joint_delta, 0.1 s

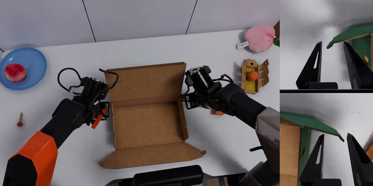R joints 29 103 -75 39 -8 19, 321 -177 77, 36 6 -93, 15 -99 0, 33. L joints -31 103 -75 39 9 -19, 323 175 79, 35 -5 -94, -16 -99 0, 32. Camera 74 50 870, 34 -4 -94, -11 -99 0

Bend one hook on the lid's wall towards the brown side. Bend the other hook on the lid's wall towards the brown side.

R496506508490503497467 L500505509487498506468
